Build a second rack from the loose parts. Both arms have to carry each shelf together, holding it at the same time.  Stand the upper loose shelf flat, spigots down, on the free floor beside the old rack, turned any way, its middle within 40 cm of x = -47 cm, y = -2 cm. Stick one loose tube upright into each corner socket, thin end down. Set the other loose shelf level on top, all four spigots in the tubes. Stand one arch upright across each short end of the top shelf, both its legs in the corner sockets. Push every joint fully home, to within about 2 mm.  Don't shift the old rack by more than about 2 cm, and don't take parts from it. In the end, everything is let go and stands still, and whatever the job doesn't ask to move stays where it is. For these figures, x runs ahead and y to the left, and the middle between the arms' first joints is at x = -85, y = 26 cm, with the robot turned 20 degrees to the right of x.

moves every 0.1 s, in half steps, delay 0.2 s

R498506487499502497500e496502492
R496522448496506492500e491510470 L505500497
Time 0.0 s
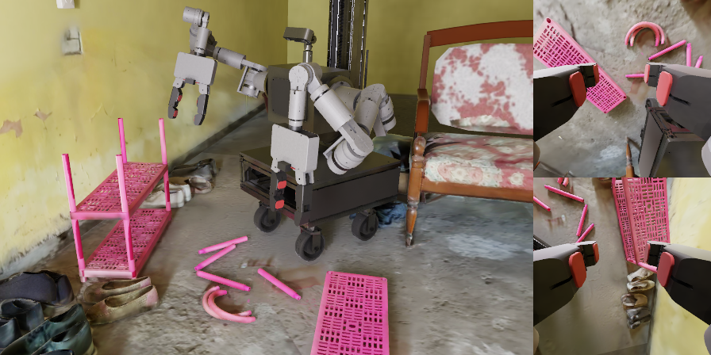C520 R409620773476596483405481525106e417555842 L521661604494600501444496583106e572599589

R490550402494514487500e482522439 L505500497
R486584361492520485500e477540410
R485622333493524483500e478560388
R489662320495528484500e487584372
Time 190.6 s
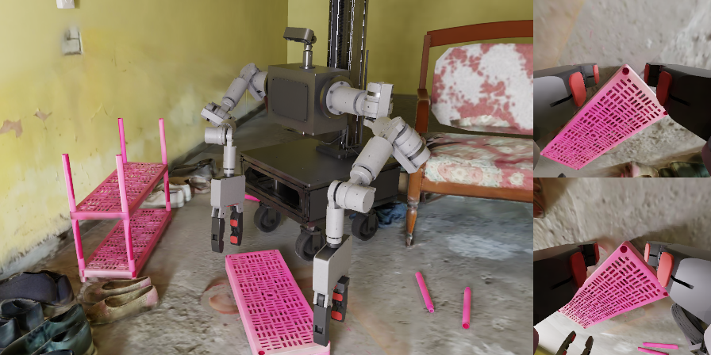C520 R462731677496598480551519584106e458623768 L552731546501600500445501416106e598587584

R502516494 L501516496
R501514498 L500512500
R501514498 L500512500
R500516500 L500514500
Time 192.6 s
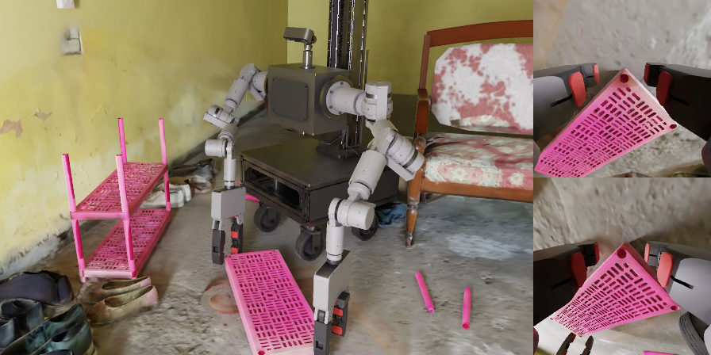C520 R462743676496598479551520584106e462625767 L553743545501600500445501416106e593595585

R500506500 L500506500
R500506500 L500504500
R501504498 L500504500
hold
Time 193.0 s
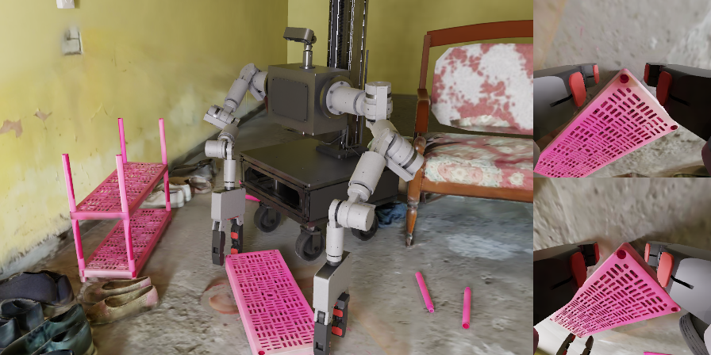C520 R462744676496598479551520584106e462625767 L553744545501600500445501416106e592596586

R500502500e496506507 L499504502
R500504500e496506507 L500506500
R500504500 L500504500
Re494504506
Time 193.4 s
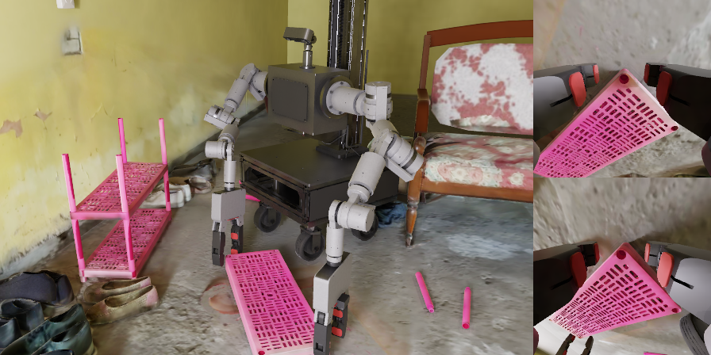C520 R462744676496598479551519584106e462625767 L553744545501600500445501416106e592596586

R500502500 L500502500
R500502500498500499460 L500502500500500500460
R501500498497500501460 L499500502500500500460
R500500500500500500460 L499500502500502500460
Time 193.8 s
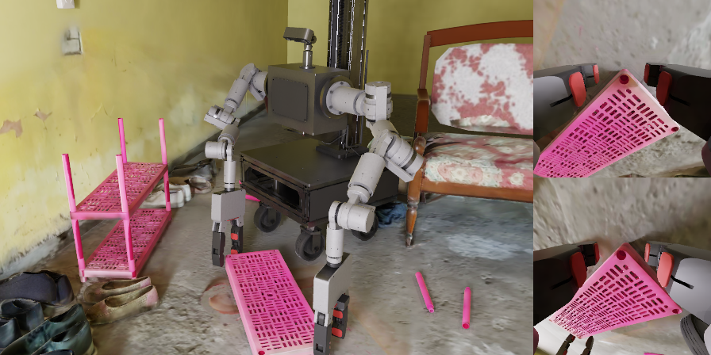C520 R462745676496598479551520584084e462625767 L553745544501600500446501416083e592596586

R501498498500500500460 L500500500500500500460
R503498499500500500463 L500500500500500500468
R504498495 L497500503
hold
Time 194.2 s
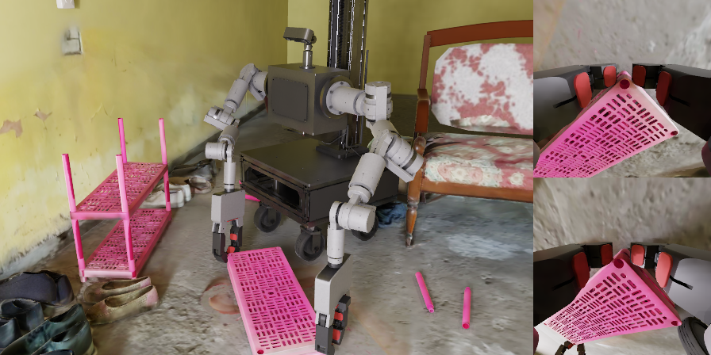C520 R461746678496598480550519584013e462626768 L553745543501600499446500416007e592596586

hold
hold
hold
hold
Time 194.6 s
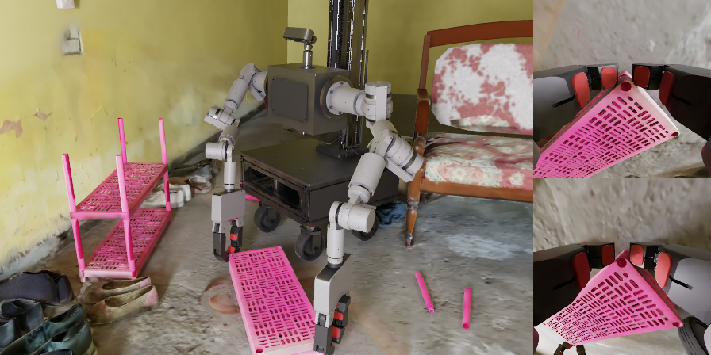C520 R461746678496598480550519584008e462626767 L553745543501600499446500416003e592596586

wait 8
R501492498 L499492502
R501484498 L499484502
R499468502503500499497 L499468504
R499456504 L499456508
R489448513506500500497 L491450520
R479448527509500499497 L486450531
